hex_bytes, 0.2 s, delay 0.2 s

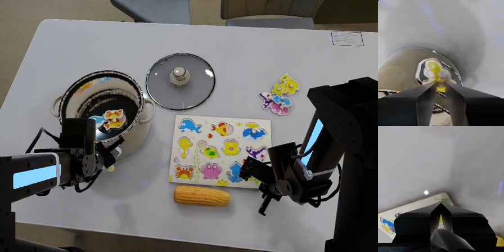R 173 827 241, -10 95 29, -54 19 -82, 0. L -262 703 268, -10 92 38, -81 15 -57, 11. Camera 850, -5 89 46, 100 6 0

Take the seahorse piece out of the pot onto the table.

7FF8007F980E7EE815FFF97D88798C76177A832FFF
